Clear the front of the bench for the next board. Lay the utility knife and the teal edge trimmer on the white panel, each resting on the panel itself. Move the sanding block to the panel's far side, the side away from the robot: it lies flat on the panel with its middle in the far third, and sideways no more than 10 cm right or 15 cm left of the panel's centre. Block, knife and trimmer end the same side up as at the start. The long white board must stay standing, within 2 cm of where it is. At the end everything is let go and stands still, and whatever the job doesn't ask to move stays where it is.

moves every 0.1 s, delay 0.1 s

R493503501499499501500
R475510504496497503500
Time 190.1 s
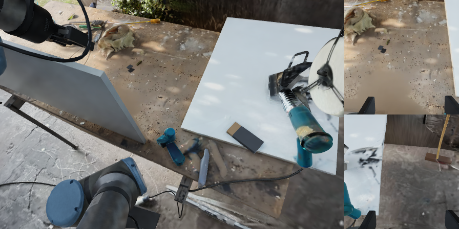C559 R635581284516587547594502465088 L426584361515588545594501467087

R449521506492495506500
R427530504488493508500
R416535496485491507500
R414535487483491505500
R420533478483491502500
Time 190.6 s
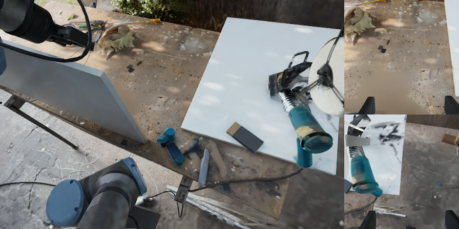C559 R604594283503595530597505475088 L426584361515588545594501467087

R432528474485493500500
R450522474488494498500
R469513482492497498500
R487506491496499499500
R497502498
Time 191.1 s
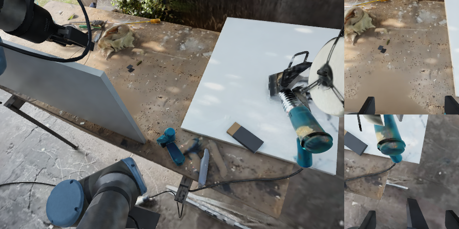C559 R583603274503599514598500483088 L426584361515588545594501467087

hold
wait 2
R494502504
R479507515
R457515530498500501500
R435526543497500501500
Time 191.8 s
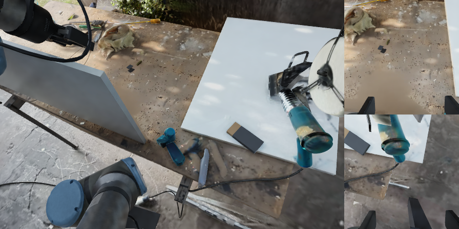C559 R579604277502599514598500482088 L426584361515588545594501467087

R416538550496500502500
R401551550496500502500
R394563544495500501500
R392573534494500501500
R397579523495500500500
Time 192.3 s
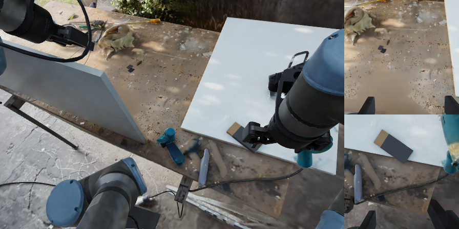C559 R533629299500600506598501482088 L426584361515588545594501467087

R407580512495501500500
R423573504496501500500
R442560499497501500500
R465538497
R484517498
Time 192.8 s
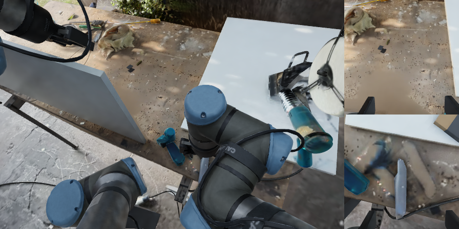C559 R503658301500600500598500481088 L426584361515588545594501467087

R495504500
R499500500
hold
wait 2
R498514501
R497545501
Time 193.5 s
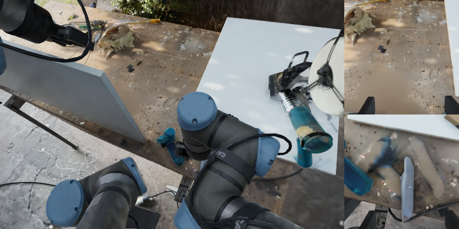C559 R500661301500600500598500481088 L426584361515588545594501467087

R499574499
R502569497
R503538497
R502511499
hold
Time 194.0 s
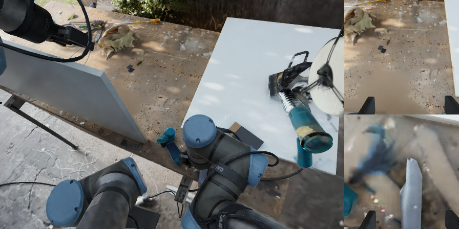C559 R500682301500600500598500481088 L426584361515588545594501467087

hold
hold
R500501499499500500460
R500502500499500500460
R500502500500500500460
R500501501500500500460
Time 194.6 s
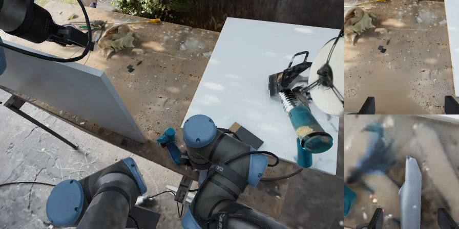C559 R500683300500600500598500481065 L426584361515588545594501467087

R500500500500500500460
R499499500500500500460
R499499500500500500466
R499499501500500500473
R499499500500500500473
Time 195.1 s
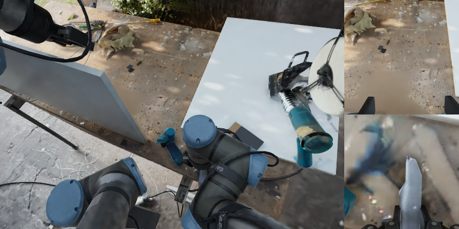C559 R500683300500600500598499481027 L426584361515588545594501467087

R499499500500500501473
R499494500
R499488500
R500482501
R499481501
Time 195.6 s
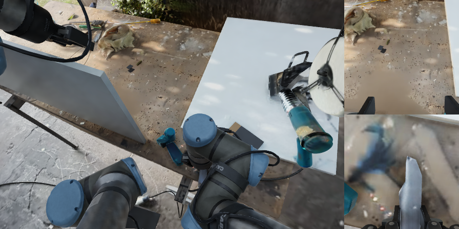C559 R500680300500600500598500481027 L426584361515588545594501467087

R499482501
R499488501
R499494501
R499498501
R499498501
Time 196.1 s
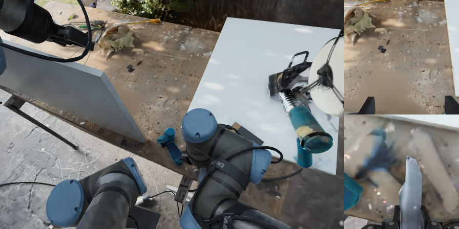C559 R500676300500600500598500481027 L426584361515588545594501467087

hold
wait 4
R499499508
R499497530500498500490
R501495561500496499490
R508494589500493499490
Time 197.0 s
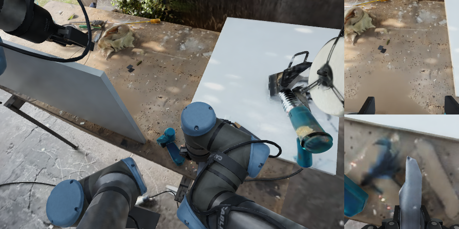C559 R500674307500600500598500482027 L426584361515588545594501467087

R519495608500492500490
R533497617500492500490
R545499615500492500490
R551501601500493499490
R549503580500494500490
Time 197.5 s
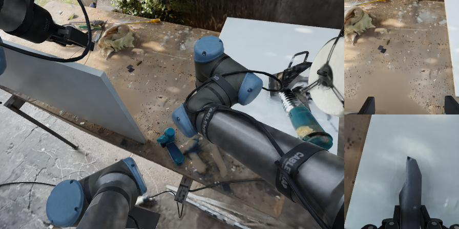C559 R514671360500600500600500496027 L426584361515588545594501467087

R535504549500496500490
R517504522
R504503504
R500502500
R500502500
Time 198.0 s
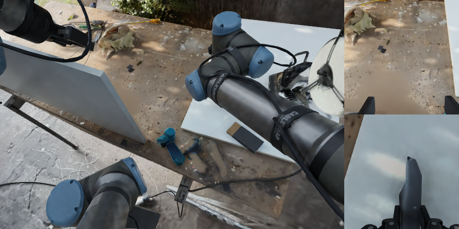C559 R522672373499600500600501499027 L426584361515588545594501467087

R500502500
R500502499
R500502499
R500502499
R500502500
R500502499
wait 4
R500506500
R500515500
R500520500
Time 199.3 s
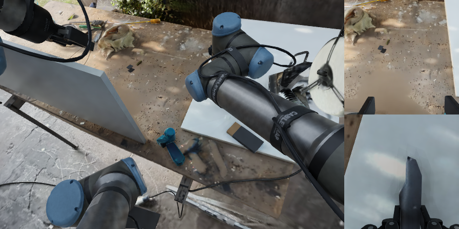C559 R522673373499600500600501499027 L426584361515588545594501467087

R500514500
R500506500
hold
hold
hold
R500502500500500500539
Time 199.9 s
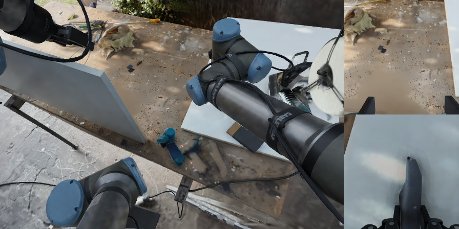C559 R522677373500600500600501499027 L426584361515588545594501467087

R500502500500500500539
R500501500500500500539
R500500500500500499532
R500494500500500500520
R500488500500500500508
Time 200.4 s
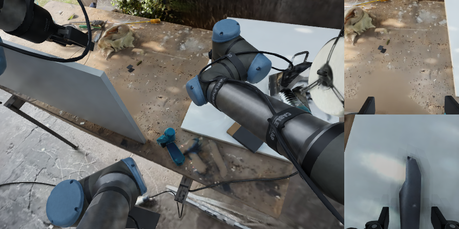C559 R522678373500600500600500499062 L426584361515588545594501467087

R499482500
R500480501
R500480501
R500481501
R500487501
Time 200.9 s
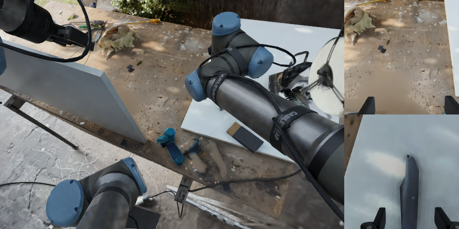C559 R522671372500600500600500499066 L426584361515588545594501467087

R500493501
R500497501
R500497501
R500498500
hold
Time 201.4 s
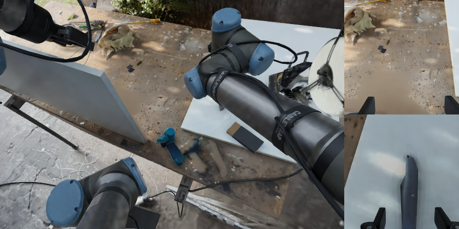C559 R522669373500600500600500499066 L426584361515588545594501467087

hold
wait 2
R486497490500497500500
R451490464501488500500
R409481426503477500500
R386476393504467500500
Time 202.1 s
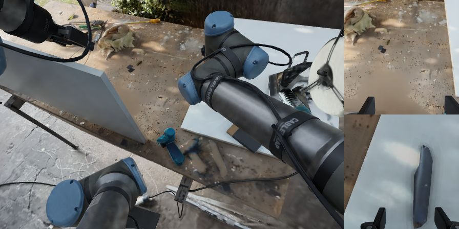C559 R512667365500600501600500507066 L426584361515588545594501467087

R424483423503477500500
R435485420502477501500
R445488422502479501500
R445488417502478501500
R476494461501490500500
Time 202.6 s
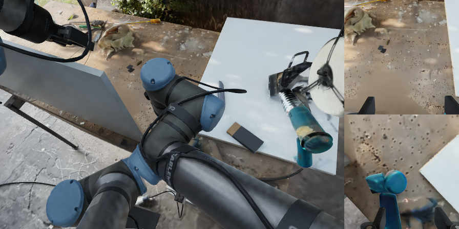C559 R475658321497600505588500548066 L426584361515588545594501467087

R494499490
hold
hold
hold
R498525502
R498571502499501499500
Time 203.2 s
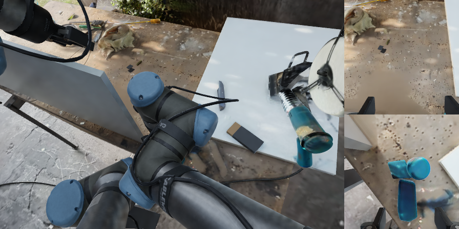C559 R473659318497600505587500550066 L426584361515588545594501467087

R500591501
R503561499
R502519499
hold
hold
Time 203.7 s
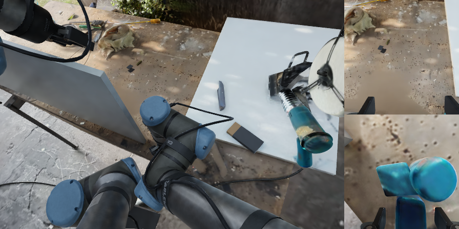C559 R473682319498600505587500550066 L426584361515588545594501467087

hold
R501500500500500500460
R501499500500500500460
R501499500500500500460
R500499500500500500460
R500500501500500500461
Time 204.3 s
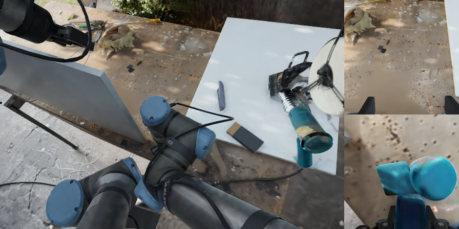C559 R473682318498600504587500549039 L426584361515588545594501467087

R500500501500500500461
R500500501500500500461
hold
R500494501
R500488500
R500483500
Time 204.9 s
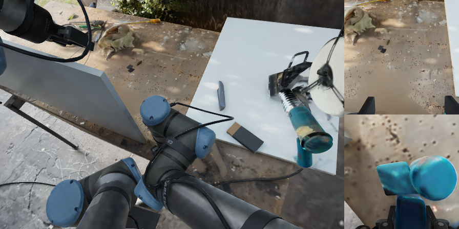C559 R473680319498600504587500549039 L426584361515588545594501467087

R499482500
R499482500
R499487500
R499493500
hold
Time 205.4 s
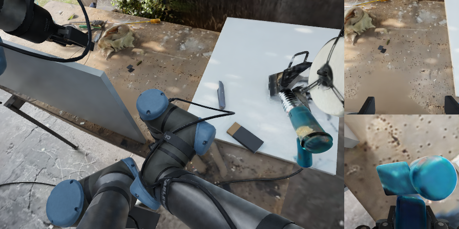C559 R473674318498600504587500549039 L426584361515588545594501467087

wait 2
R519497521
R566494564
R614491598500501500490
R588495570
R563498543
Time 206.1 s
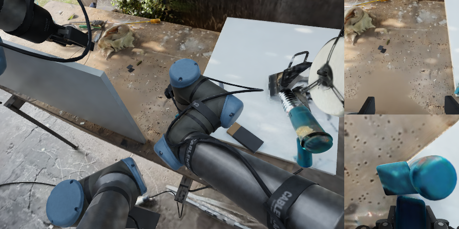C559 R497672341498600505587500549039 L426584361515588545594501467087

R524500514
R520501512
hold
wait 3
R500507500
R500517500
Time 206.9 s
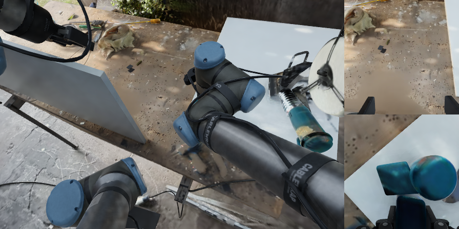C559 R508671349498600505587500548039 L426584361515588545594501467087

R500521499
R500515499
R500505499
hold
hold
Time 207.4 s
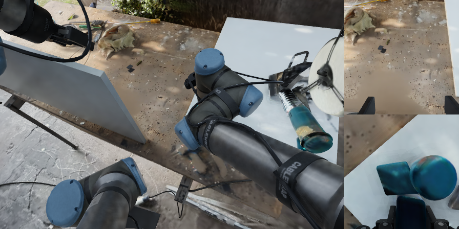C559 R508677348498600504587500549039 L426584361515588545594501467087

hold
R500501500500501500523
R500502500500501500523
R500501500500501500523
R501501500500500500518
R501494500500500500506
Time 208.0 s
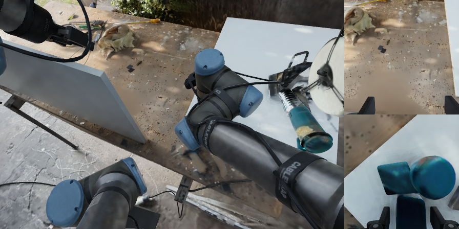C559 R508677348498600505588500548062 L426584361515588545594501467087

R501488500
R500483500
R500481501
R500482501
R500481501
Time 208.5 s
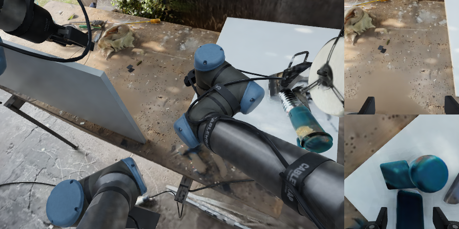C559 R508671348498600504588500548062 L426584361515588545594501467087

R500482501
R500481501
R500488501
R500493501
hold
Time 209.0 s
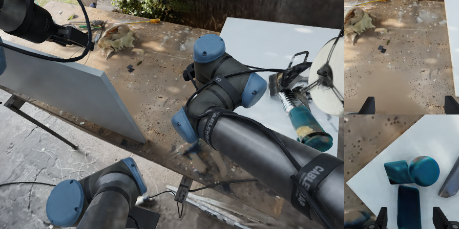C559 R508666348498600504588500548062 L426584361515588545594501467087

hold
hold
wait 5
R501497497
R505487490500501500500
R511474479501503500500
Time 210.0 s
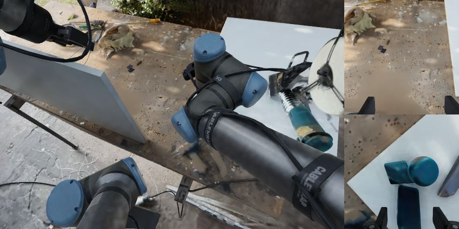C559 R508664348498600505588500548062 L426584361515588545594501467087

R517462466501504500500
R524454455502505500500
R531449446502506500500
R538448438503507500500
R545451432503507500500
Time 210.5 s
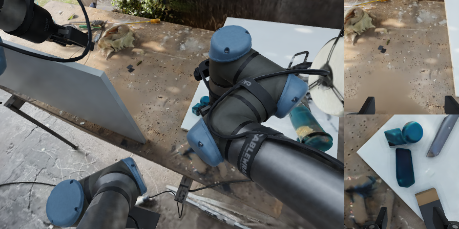C559 R521643328498600508591499541062 L426584361515588545594501467087

R550458428503508500500
R555466426503508501500
R557477426503508501500
R558488430503508501500
R556498434503508501500
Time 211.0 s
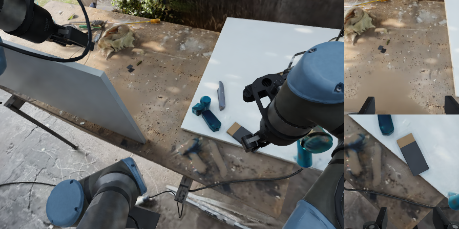C559 R543628298497599512595499531062 L426584361515588545594501467087

R552506442503508501500
R546512449503506501500
R540516459502506501500
R533517467502505501500
R524515477501504501500
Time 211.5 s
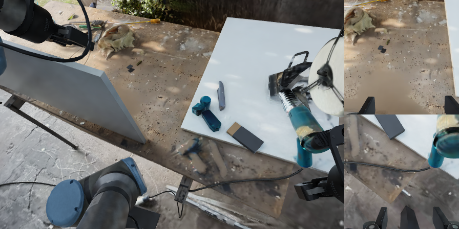C559 R566632273497598517598500520062 L426584361515588545594501467087

R514510486
R506505494
R502503498
R500502500
R500502500
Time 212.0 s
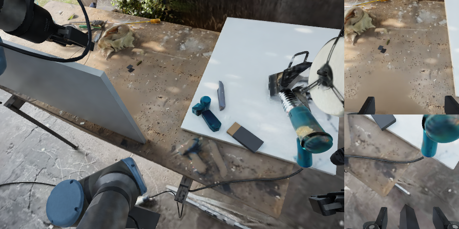C559 R570634270496598518598500518062 L426584361515588545594501467087

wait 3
L502501501500501500500
L507504504499505502500
L515510508497512504500
L524516512495518506500
L534521514495524508500
L544527516494529510500
L555533515494534512500
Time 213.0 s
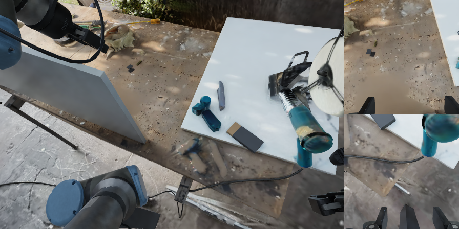C559 R570635270497598518598500518062 L436591365517592536583506445087

L565539514494537513500
L576545508495540514500
L584550501495542515500
L592554491495544516500
L596557482496545517500
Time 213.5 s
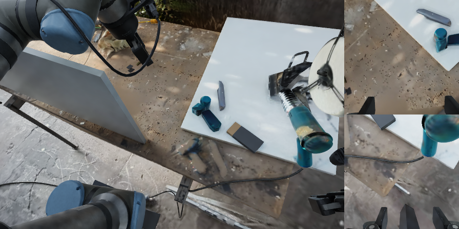C559 R570635270497598518598500518062 L468610369512598517534512407087

L597560471497545517500
L594561461499544516500
L588560452499542515500
L579557446500539514500
L569553445500535513500
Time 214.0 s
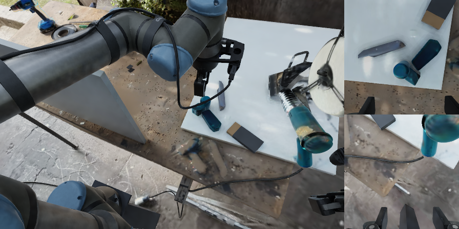C559 R570635270497598518598500518062 L514640351494599510458507409087

L557547447501531511500
L545539453501525509500
L532529463501519506500
L520518476501511504500
L508508490501505502500
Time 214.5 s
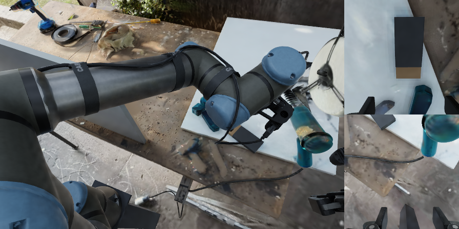C559 R570635270497598518598500518062 L533657332486598515428500431087

L502502498
hold
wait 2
L502514500
L502543500499499499500
L500569497499498499500
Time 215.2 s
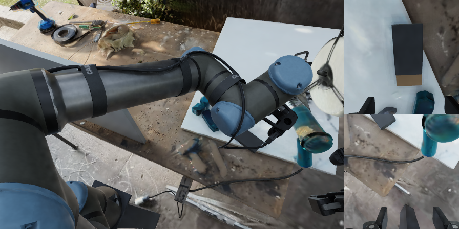C559 R570635270497598518598500518062 L534662332485598516427500432087

L498565496498497499500
L498535497
L499510498
hold
hold
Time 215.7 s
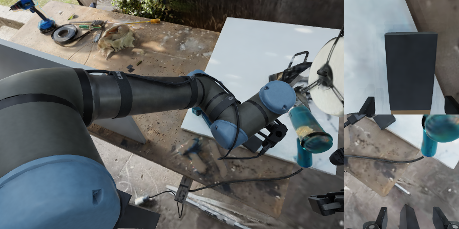C559 R570635270497598518598500518062 L534678331486598514429500430087

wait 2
L500500500500500500460
L500499500500500500460
L500499500500500500460
L500499500500500500460
L501499500500500500460
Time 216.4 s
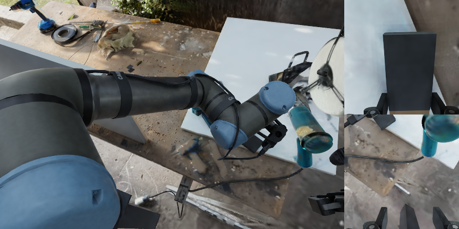C559 R570635270497598518598500518062 L534678331486598514429500430055

L501499500500500500460
L501499500501500500460
L500500500501500500460
L499494501
L497489501
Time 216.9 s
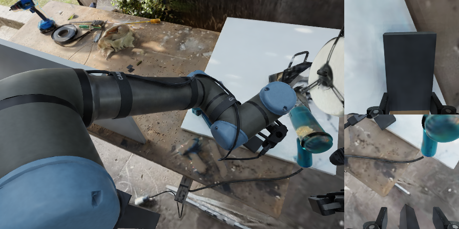C559 R570635270497598518598500518062 L534678331486598515429500430052

L496483502
L497482502
L497482502
L497483502
L497483503
